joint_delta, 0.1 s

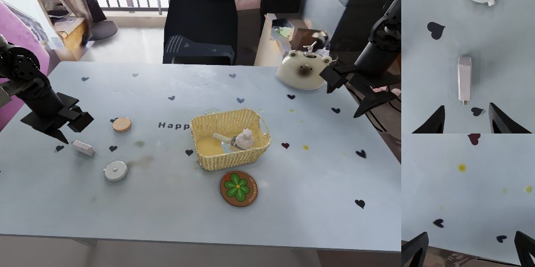R joints -88 -66 80 109 2 -26 99, 527 -294 162, 0 0 -100, 96 28 0, 89. L joints 93 81 -95 -112 -1 8 88, 484 402 84, 0 0 -100, -92 40 0, 44. Torso joints -555. Base. Head 0 51. Camera 159 62 492, 63 0 -78, 0 -100 0

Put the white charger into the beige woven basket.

L498500499500496500491501 B500500500
